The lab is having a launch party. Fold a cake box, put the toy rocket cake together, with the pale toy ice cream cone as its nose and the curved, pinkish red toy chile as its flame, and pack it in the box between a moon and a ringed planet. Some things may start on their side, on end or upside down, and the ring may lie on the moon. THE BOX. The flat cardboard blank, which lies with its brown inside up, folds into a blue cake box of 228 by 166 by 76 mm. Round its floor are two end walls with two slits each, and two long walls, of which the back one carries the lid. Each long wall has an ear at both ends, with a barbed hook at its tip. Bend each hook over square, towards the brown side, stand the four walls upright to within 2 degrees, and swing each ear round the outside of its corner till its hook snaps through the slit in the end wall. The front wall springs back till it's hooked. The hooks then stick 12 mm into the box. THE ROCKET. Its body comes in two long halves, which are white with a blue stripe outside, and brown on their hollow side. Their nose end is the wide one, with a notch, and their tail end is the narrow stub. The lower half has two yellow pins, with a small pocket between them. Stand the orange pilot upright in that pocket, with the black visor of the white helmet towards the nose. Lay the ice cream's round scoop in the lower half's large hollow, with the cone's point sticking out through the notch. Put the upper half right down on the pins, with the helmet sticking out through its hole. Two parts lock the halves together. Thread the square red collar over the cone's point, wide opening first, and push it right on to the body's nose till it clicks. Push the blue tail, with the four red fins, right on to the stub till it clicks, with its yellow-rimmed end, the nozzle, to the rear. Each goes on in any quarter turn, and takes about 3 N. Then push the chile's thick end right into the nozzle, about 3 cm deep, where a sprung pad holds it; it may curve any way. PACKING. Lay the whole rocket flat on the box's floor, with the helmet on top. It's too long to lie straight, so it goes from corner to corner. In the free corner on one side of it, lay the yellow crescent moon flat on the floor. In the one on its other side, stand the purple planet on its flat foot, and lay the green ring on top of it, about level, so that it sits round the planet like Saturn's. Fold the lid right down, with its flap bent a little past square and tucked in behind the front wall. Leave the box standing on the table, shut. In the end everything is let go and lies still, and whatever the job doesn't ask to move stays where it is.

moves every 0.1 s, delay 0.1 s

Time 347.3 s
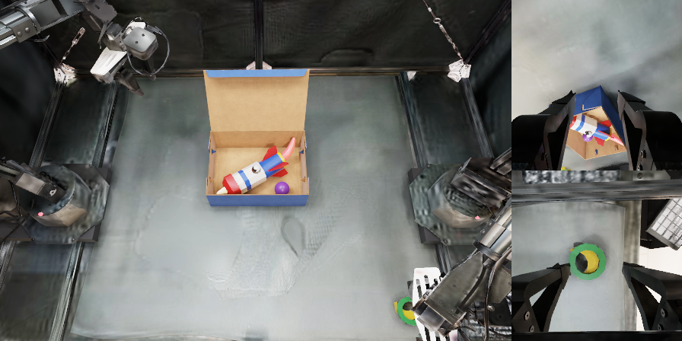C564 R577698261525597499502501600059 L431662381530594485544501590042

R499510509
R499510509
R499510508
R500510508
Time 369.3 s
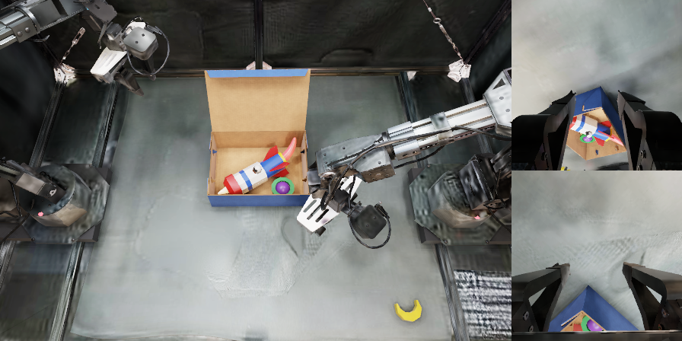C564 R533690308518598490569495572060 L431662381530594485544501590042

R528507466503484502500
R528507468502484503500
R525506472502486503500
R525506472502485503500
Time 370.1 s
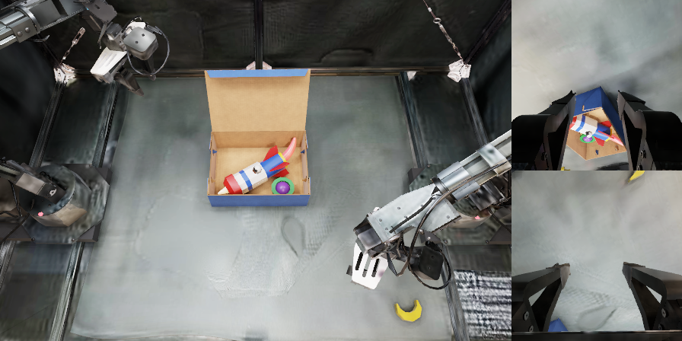C564 R551693289513599499539495592060 L431662381530594485544501590042

R521506477501486503500
R522506476501486503486
R523507473500484504486
R519506477500486503492
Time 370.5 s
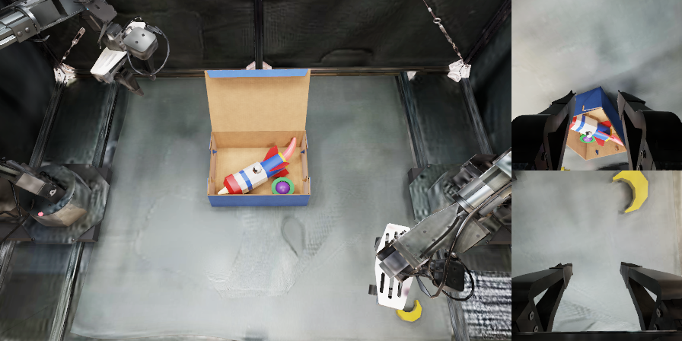C564 R558695281509600502523496597051 L431662381530594485544501590042

R522506477500486503489
R523506476500485503490
R521506478500486502495
R520506480500488502500
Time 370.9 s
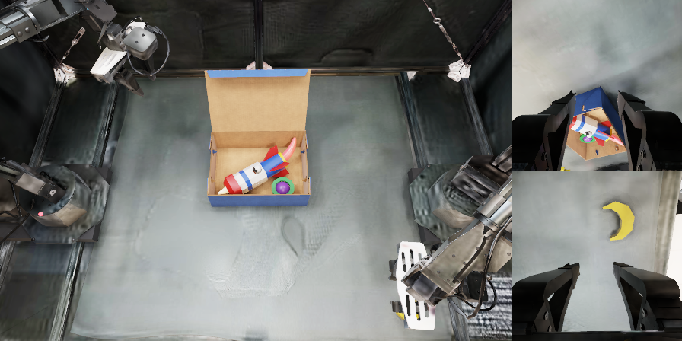C564 R565696272505600502505498600037 L431662381530594485544501590042

R517507483500489502500
R517507483500489502500
R515507486500491501500
R512507489501493501500
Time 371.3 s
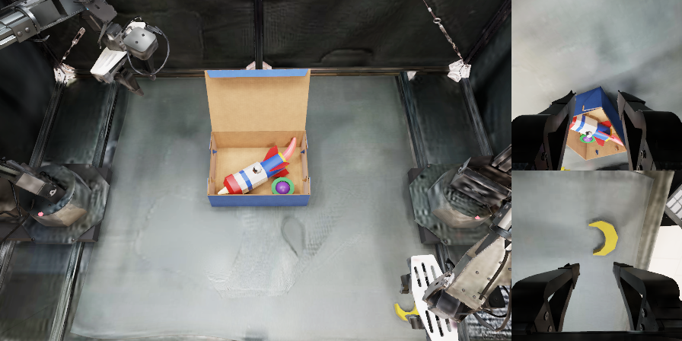C564 R571696266502600501493499600037 L431662381530594485544501590042

R510507492501494501500
R509507493501495501500
R508506493501496500500
R508506494501496500500
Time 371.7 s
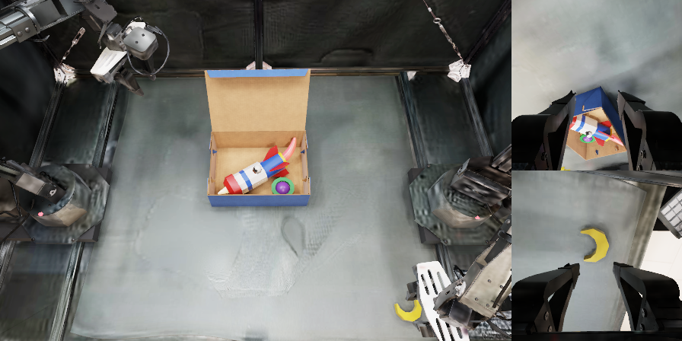C564 R574697263500600500486500599037 L431662381530594485544501590042

R508506493501496500500
R508506494501496501500
R506506496501497500500
R503506498
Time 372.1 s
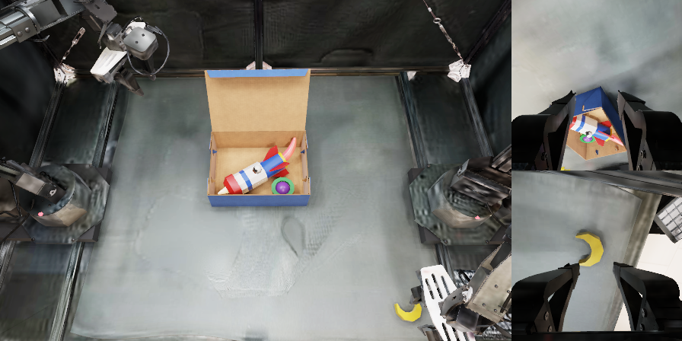C564 R575697262500600500483500599037 L431662381530594485544501590042

R502505499
R502505499
R502505499
R502505499
R502503499
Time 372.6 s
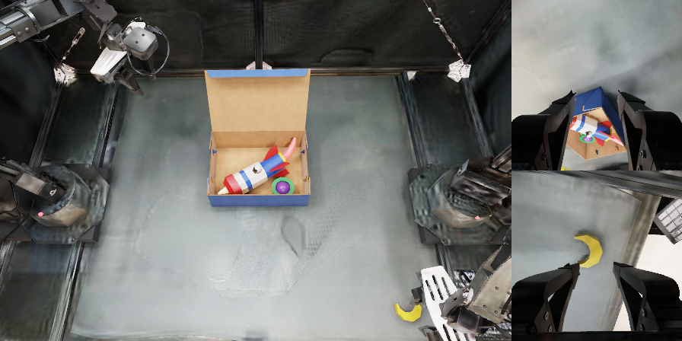C564 R576698261500600500482500598037 L431662381530594485544501590042

R502502500
hold
hold
hold
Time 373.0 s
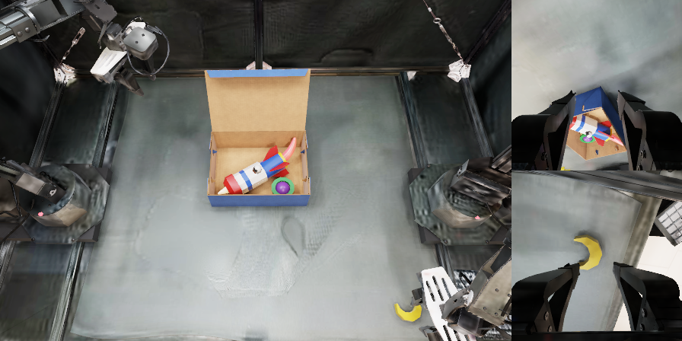C564 R576699261500600501482499598037 L431662381530594485544501590042

hold
R499506499
R499512499
R499521500
R500527501
R500524501
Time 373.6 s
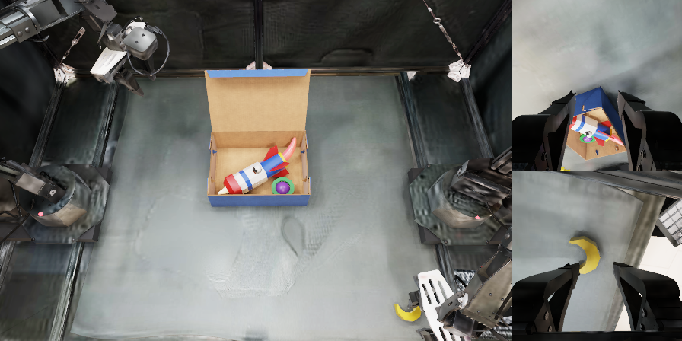C564 R576703260500600500481500598037 L431662381530594485544501590042

R500519502
R500511503
R500506503
R500503503501500500493
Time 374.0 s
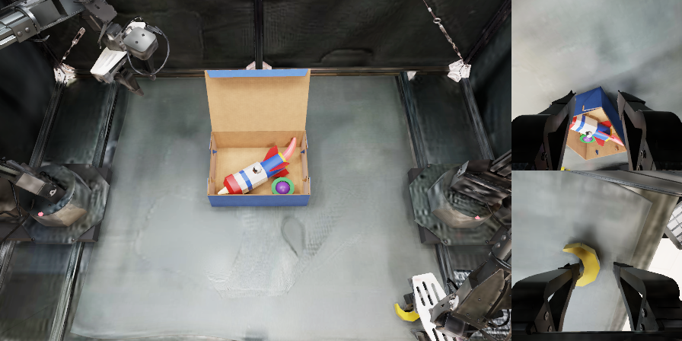C564 R576709260500600500481500598037 L431662381530594485544501590042

R500502503501500500493
R500501503
R501501502
hold
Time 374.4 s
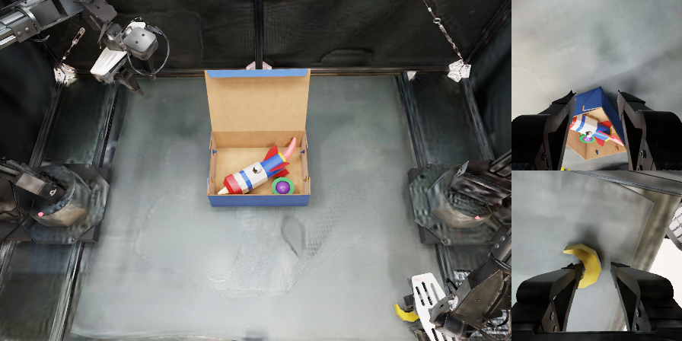C564 R576710260500600500481500598031 L431662381530594485544501590042

hold
R500500501500501500486
R500500500500500500486
R500500500500500500493
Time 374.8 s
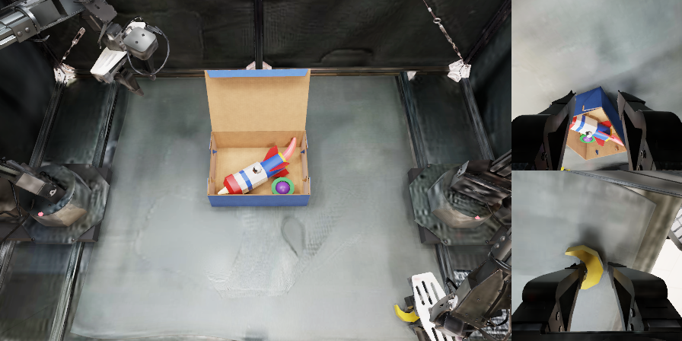C564 R576710261500600501481499598022 L431662381530594485544501590042

hold
hold
hold
R500500500500500500488
R500500500500500500488
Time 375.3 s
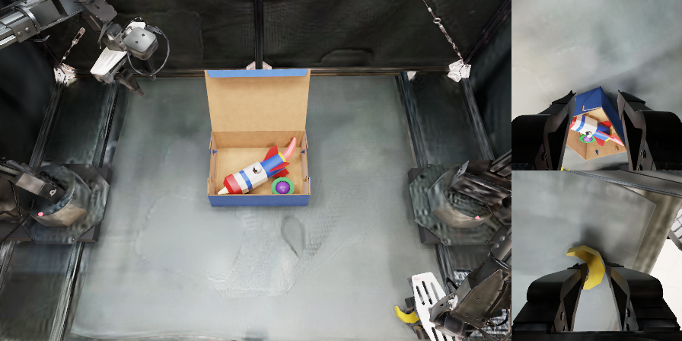C564 R576710261500600501481499598019 L431662381530594485544501590042

R499499500500500500489
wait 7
R500493500
R500487500
R496476501499503501490
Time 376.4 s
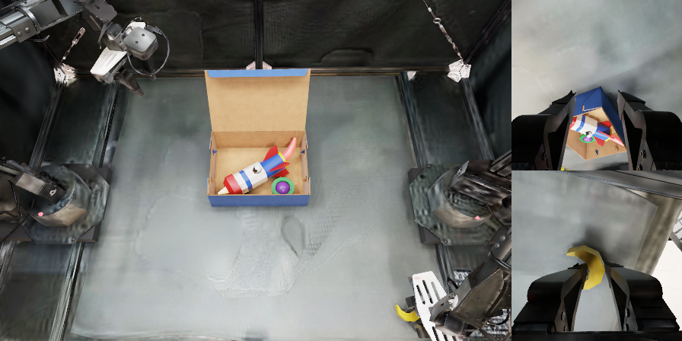C564 R577709262501600502481498598019 L431662381530594485544501590042

R492468502498505501490
R481470509497510501490
R472475515497515502490
R477484512498513502490
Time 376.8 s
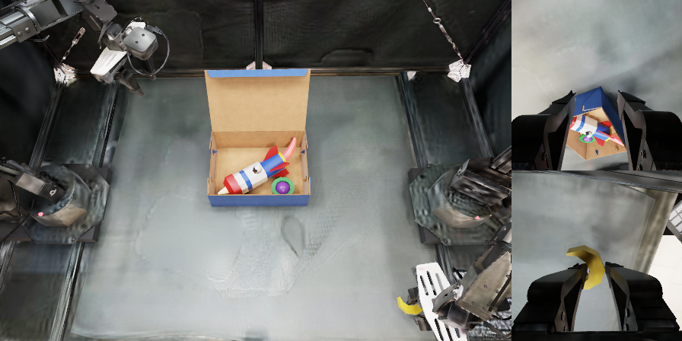C564 R574701265501600502489498599019 L431662381530594485544501590042

R477485513498514502490
R474484517498515501490
R477487514498513501490
R475487515498514501490
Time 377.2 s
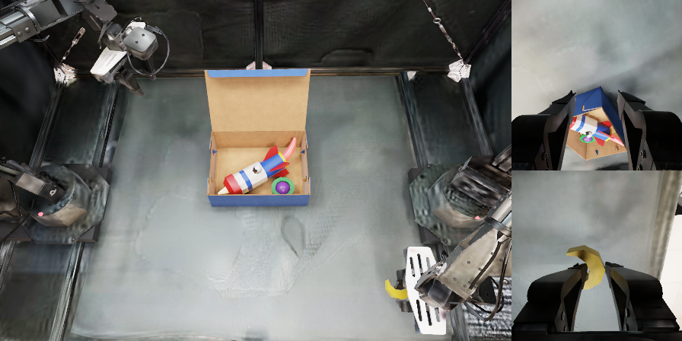C564 R566697273501600502506498600019 L431662381530594485544501590042

R472486515498516502490
R475488512498513502490
R474488514499514502490
R471487517499516501490
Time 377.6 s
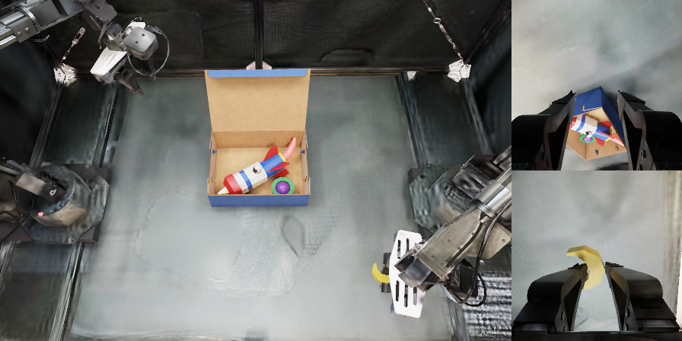C564 R559694279501600502523498597019 L431662381530594485544501590042

R475488514499513502490
R475488517499514502490
R474487520499516501490
R476488517498513502490
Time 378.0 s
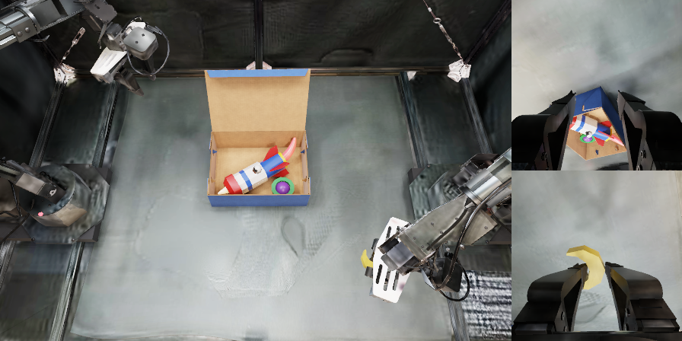C564 R553691286501600502539498592019 L431662381530594485544501590042

R473489518499514501490
R470489518499516501490
R473491516499514501490
R472492518500514500490
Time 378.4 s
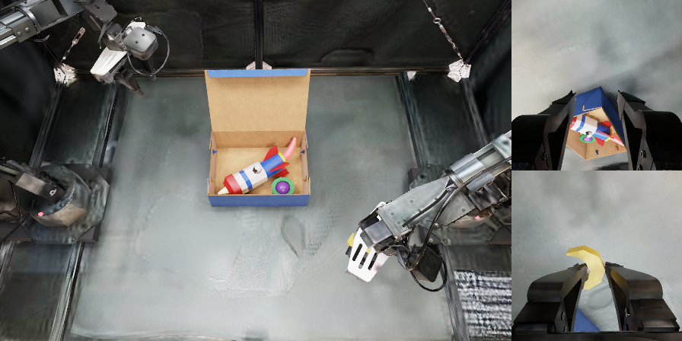C564 R545688293502600502555498584019 L431662381530594485544501590042

R470492520500515500490
R472493519500513500490
R471492522500513501490
R470492524500515500490
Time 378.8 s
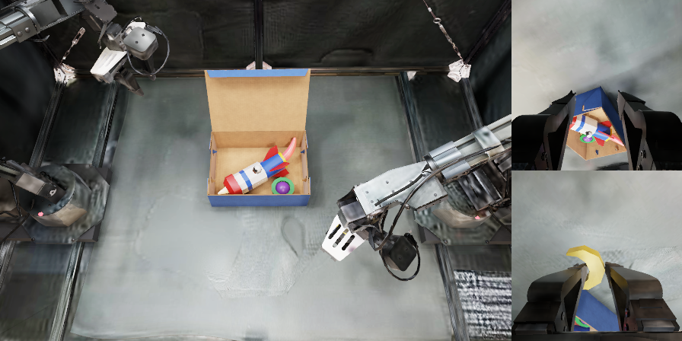C564 R537687301503600502568496573019 L431662381530594485544501590042

R472492524500514500490
R470493524500513500490
R467493524500513501490
R466493524500514501490
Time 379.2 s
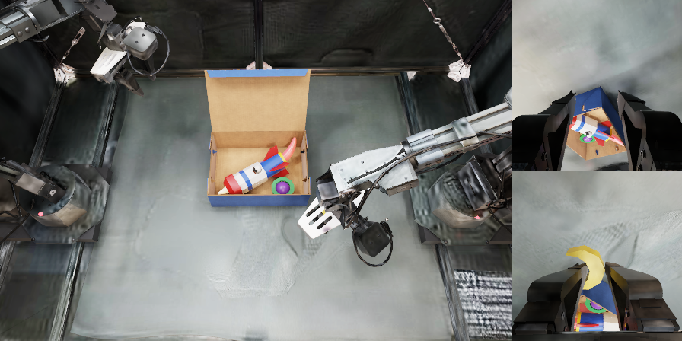C564 R528685309505600502579495561019 L431662381530594485544501590042

R466493527500514501490
R465494528500513501490
R465494529500513501490
R465495530500513502490
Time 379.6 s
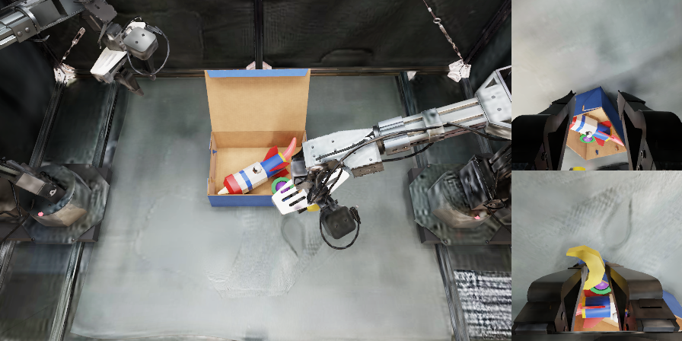C564 R518684319507600501588493547019 L431662381530594485544501590042

R465495531500513502490
R465495531500513502490
R465496531500512502490
R464497530500511502490
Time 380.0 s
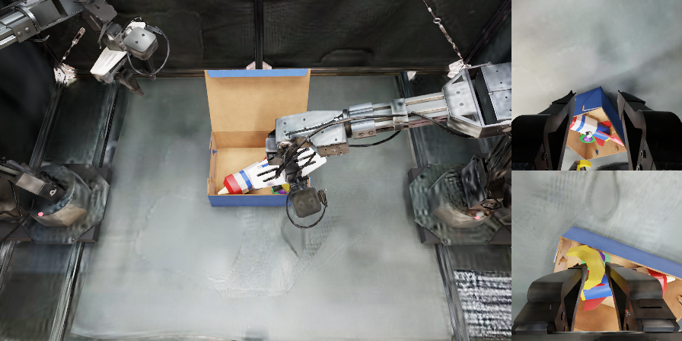C564 R508684329508600500594493533018 L431662381530594485544501590042

R464496529500511503490
R465497529500511503490
R466497531500510504490
R466497532500510504490
